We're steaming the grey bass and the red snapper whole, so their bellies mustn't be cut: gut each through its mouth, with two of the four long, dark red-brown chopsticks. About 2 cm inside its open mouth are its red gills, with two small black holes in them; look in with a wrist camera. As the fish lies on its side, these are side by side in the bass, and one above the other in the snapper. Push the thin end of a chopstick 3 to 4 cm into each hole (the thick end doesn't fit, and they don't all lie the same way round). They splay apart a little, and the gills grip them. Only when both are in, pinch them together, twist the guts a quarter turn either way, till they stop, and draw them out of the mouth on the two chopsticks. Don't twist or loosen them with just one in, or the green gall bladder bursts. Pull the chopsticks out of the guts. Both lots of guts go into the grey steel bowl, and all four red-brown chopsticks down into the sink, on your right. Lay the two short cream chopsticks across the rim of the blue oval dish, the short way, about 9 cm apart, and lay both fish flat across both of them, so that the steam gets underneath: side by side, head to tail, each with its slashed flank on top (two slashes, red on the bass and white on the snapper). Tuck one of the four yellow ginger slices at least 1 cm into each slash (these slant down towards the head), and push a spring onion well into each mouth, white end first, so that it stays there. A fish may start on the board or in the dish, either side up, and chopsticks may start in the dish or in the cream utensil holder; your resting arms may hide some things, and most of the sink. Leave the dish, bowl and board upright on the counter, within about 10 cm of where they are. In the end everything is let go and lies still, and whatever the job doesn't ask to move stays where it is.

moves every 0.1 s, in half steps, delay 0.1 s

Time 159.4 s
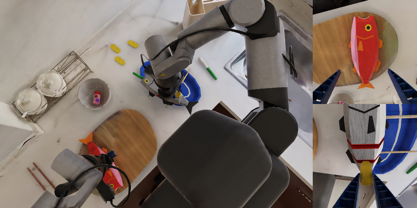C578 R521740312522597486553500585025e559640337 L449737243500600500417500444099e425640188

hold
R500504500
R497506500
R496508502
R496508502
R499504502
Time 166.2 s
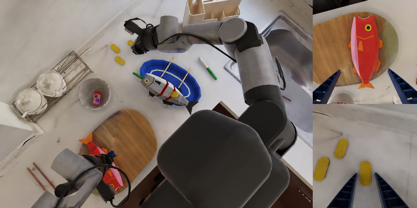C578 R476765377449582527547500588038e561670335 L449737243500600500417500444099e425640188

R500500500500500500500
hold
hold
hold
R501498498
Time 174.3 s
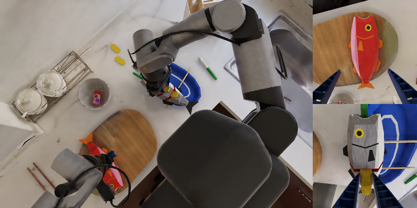C578 R511744318522597486553500585029e550644336 L449737243500600500417500444099e425640188

R500500500500500500509
hold
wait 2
R500468500
R500436500
R496420502500500503540
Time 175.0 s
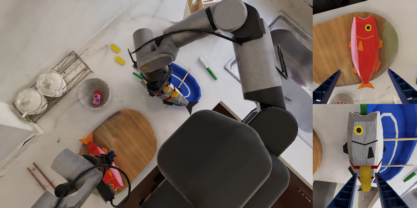C578 R511738318523596486553500585038e551642336 L449737243500600500417500444099e425640188

R496420502500500503540
R496452502502500501540
R494482501502500501530
R500496500500500500518
R501498498500498500506
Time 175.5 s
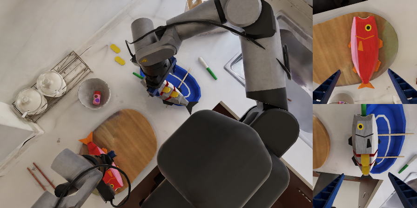C578 R511729319522597487553500585100e553636335 L449737243500600500417500444099e425641188

hold
hold
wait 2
L498530499
L496560499
L499570494
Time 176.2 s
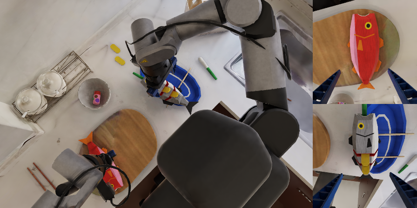C578 R511729318522597487552500585100e553636335 L448741244499600501417500445099e424642189

L502564494
L502556494
L502552494
L501530496498498499460
L502512497498498499460
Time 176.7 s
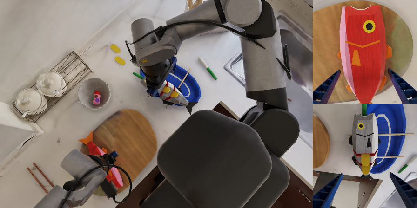C578 R511728318522597487552500585100e553636335 L448756243500600500417500444085e423651192

L500502500500500500460
L500502500500500500460
L501502498500500500460
L501502498500500500460
L500470500
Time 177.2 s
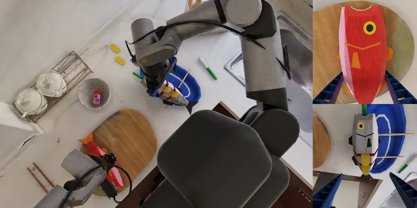C578 R511728318522597487552500585100e553636335 L448756243500600500417500444077e424649192

L500440500
L497420508
L497420508
L498420506
L498420509
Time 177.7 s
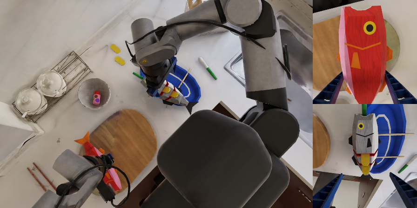C578 R511728318522597487552500585100e553636335 L449738242501600499417500444077e424642188

L497450508
L497482508
hold
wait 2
L504500501498498499490e500502503
L516504499496486492490e498506506
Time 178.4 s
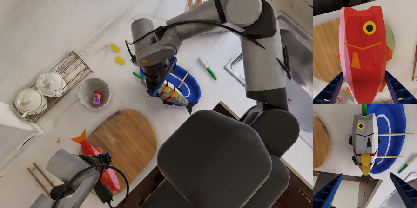C578 R511728318522597487552500585100e553636335 L449732243500600500417500444077e425638187

L531512498495472484490e498514506
L546516499492458474490e495524506
L562518501486446465490e494532511
L574514508481436458490e495538514
L585508516476428455490e495546514
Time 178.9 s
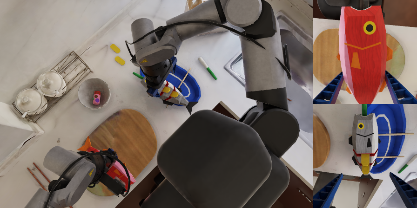C578 R511728318522597487552500585100e553636335 L460735242523597495444509418077e424643188

L590500527470420450490e496552512
L593488540464416445490e498558509
L588476553459412442490e501562506
L580464567455412436490e503564502
L563456580449412432490e507566500
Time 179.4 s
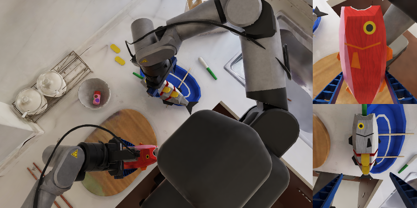C578 R511728318522597487552500585100e553636335 L486730254573568506525481405077e424659191

L541452588444414431490e511568498
L518450593446420429490e515566494
L496450595447426428490e517564490
L473458592448434429490e520560490
L455466584454440431490e520554490
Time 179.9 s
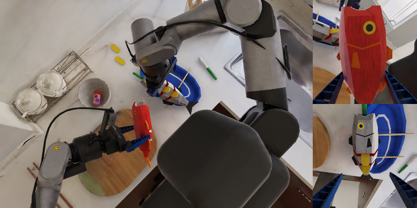C578 R511728318522597487552500585100e553636335 L489717278587525542542418461077e427674190

L444476571459448434490e520548487
L441484556466458442490e518542489
L445492544473466452490e517534490
L456496532481474466490e512524491
L474498518488486479490e508514493
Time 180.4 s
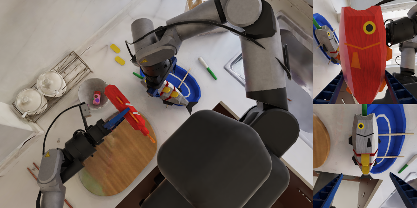C578 R511728318522597487552500585100e553636335 L476713292573502568504400498077e431683188

L488498506497494490490e504506498
hold
hold
hold
hold
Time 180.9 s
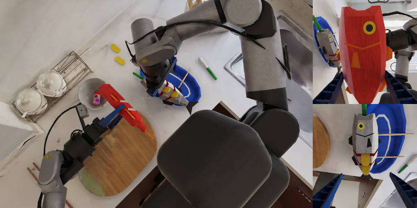C578 R511728318522597487552500585100e554637336 L474713293571500570500400499077e432685187

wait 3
R496500495494502501500e502504501
R490500480482504504500e506514505
R480502463467506510500e516530509
R468498453454510518500e526542512
R452488454445516526500e533550512
R441478468444522535500e542554511
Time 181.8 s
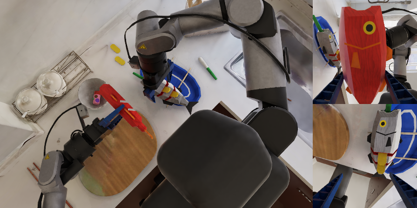C578 R504726309508589455554534577100e559643337 L474713293571500570500400499077e432685187

R434468491446526542500e546554509
R434458518452530547500e548552506
R438454543460534547500e549548502
R448458563469536544500e546542499
R463466572480534537500e541534498
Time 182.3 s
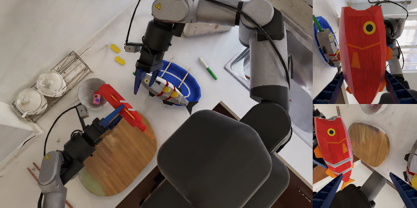C578 R487714314460557428542581542100e569654339 L474713292571500570500400499077e432685187

R479474564487526528500e532524497
R490486543492518517500e520514497
R497496518498508506500e510506500
R501502506
hold
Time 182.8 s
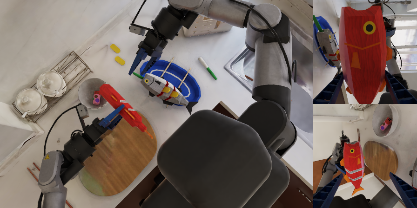C578 R484710323444547432535588532100e574658338 L474713292571500570500400499077e432685187

hold
hold
hold
hold
R497504488495500504500e498512499
R490510460484498515500e502540494
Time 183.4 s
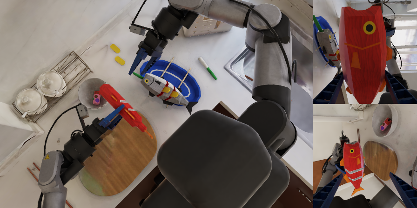C578 R484710322444546431534589531100e575662337 L474713292571500570500400499077e432685187

R482516431472498531500e506574485
R482518424464504538500e515596474
R487512438461512538500e522600464
R493506460466516532500e526586462
R497506480477514520500e519556472
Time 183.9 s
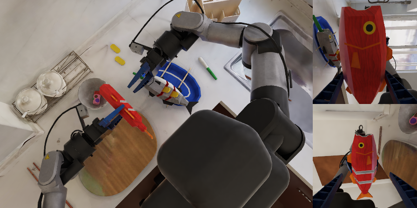C578 R480712307432505427503600504100e578678333 L474713292571500570500400499077e432685187

R500502493490508507500e510522487
R500500500
hold
hold
hold
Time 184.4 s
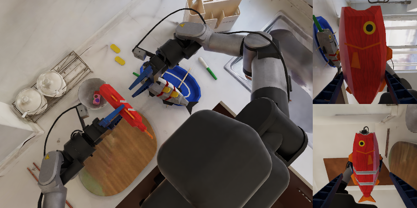C578 R480713306429500429500600500100e580683330 L474713292571500570500400499077e432685187

R490500493
R482500484
R480500477
R481500478
R486500485
R488500486
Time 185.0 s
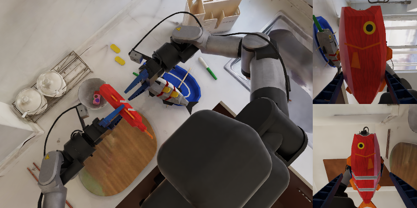C578 R475713303429500430500600499100e578684330 L474713292571500570500400499077e432685187

R488500486
R486500485
R488500486
R490500487
R491500488
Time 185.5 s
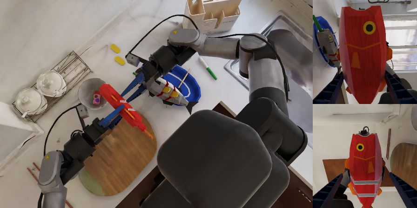C578 R473713300429500430500600499100e577685329 L474713292571500570500400499077e432685187

R491500488
R491500488
R492500491
R493500492
R493500492
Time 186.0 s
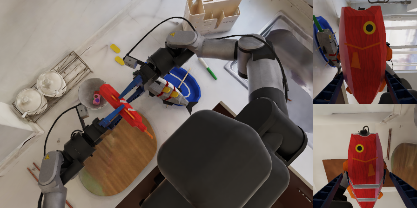C578 R471713298429500430500600499100e576686329 L474713292571500570500400499077e432685187

R493500492
R494498491
R496498492
R495500494
R495502494
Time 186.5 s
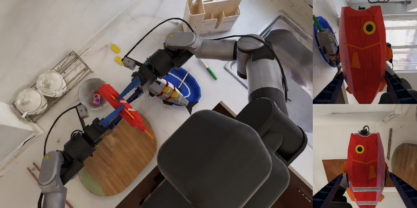C578 R470713297429500430500600499100e575686329 L474713292571500570500400499077e432685187

R493500492
R493500492
R493500492
R495500494
R496500495
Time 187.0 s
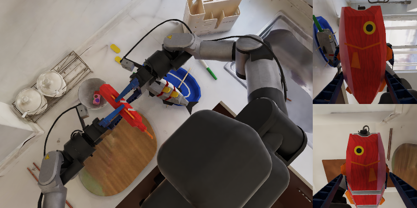C578 R468713296429500430500600499100e575686329 L474713292571500570500400499077e432685187

R498500496500500500460
R498500496500500500460
R500500497500500500460
R500500497500500500460
R501500498500498500460
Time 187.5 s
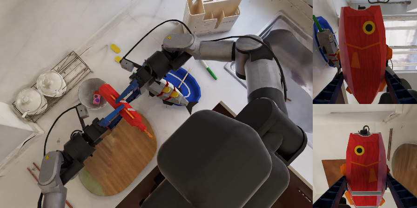C578 R468713295429500430500600500077e574686329 L474713292571500570500400500077e432685187

R501500498500498500460
hold
hold
hold
hold
L502500501500500500521
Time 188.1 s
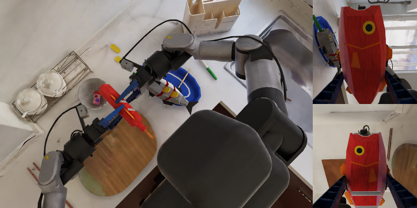C578 R468713295429500429500600500077e574686329 L474713292571500570500400499077e432685187

L502500501500500500521
L500500500500500500517
hold
hold
hold
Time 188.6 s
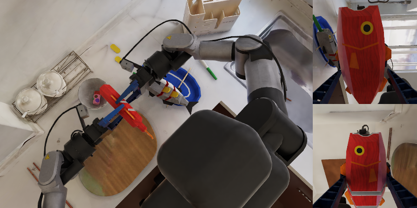C578 R468713295429500429500600500077e574686329 L474713292572500570500400499096e432683183

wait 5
L470502483498494499500e499494482
L402504431498482496500e502480434
L334502368498470496500e507460388
L313492327497464500500e514440371
L343478329498468503500e518430389
L405478384498480506500e513448432
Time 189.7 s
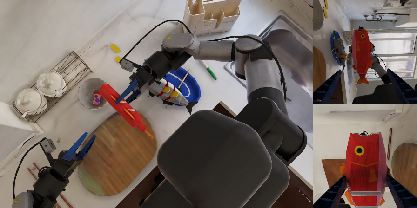C578 R468713295429500429500600500077e574686329 L439709261554498584499400499096e434676167

L464492451498492503500e506476472
L494500488
hold
hold
hold
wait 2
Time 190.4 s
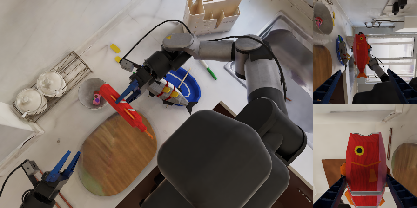C578 R468713295429500429500600500077e574685329 L435708254551500586500400500096e435670160

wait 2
R499498494502498497490e499494504
R502490477508488493490e492478514
R511486456518478489490e484456525
R518482443528470483490e479434532
R530484443534466478490e476416535
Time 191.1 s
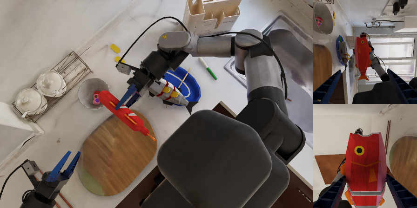C578 R470711288438511422507599508077e572679332 L435708254551500586500400500096e435670160

R540488453541468476490e479404532
R547496468546474475490e485396526
R550498483547482478490e494394518
R550500500546488482490e503400510
R544500511542494484490e508410503
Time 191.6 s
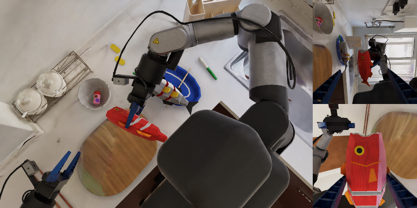C578 R483710278465555424524584549077e569655339 L435708254551500586500400500096e435670160

R535496516536498489490e511426498
R526496515528500493490e512446497
R513498512517502498490e508468496
R504500508507500500490e504486498
R500502507
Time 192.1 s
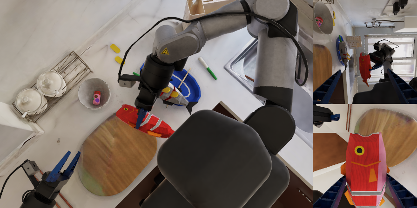C578 R489709280470571436528571565077e570642338 L435708254551500586500400500096e435670160

R498502506
R498502503
R498502503
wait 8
L502502501e500500500
L510510500493504502500e498496503
L518522499486510505500e494492505
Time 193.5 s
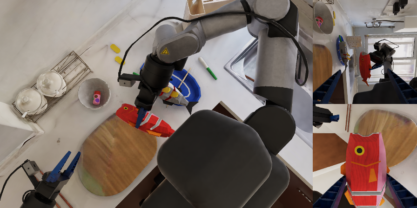C578 R489709281470571436529570565077e570641338 L435709254551501586501400501096e435670160

L528532499481516506500e492490511
L532542497476518509500e489486514
L532552491469520514500e488482513
L528560483465522516500e486478515
L521564476463522520500e485476516
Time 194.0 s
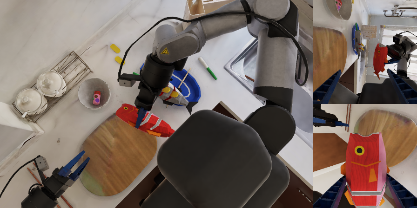C578 R489709281470571436529570565077e570641338 L443722251563528572512404527096e432666162

L508568469461520526500e486472515
L493568462460518530500e488470513
L478566459459514534500e489468514
L461562458461512538500e490466513
L445554456464510541500e490468513
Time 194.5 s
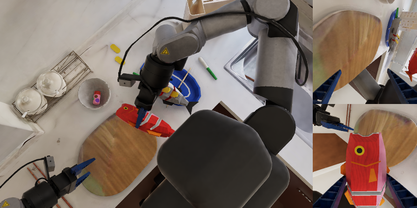C578 R489709281470571437529570565077e570641338 L439742239558569544542429556096e430659166

L430542460468506543500e493468512
L418532463472504544500e494466511
L410520470478504546500e496468509
L405508476481502546500e498470506
L406496485485502544500e498472506
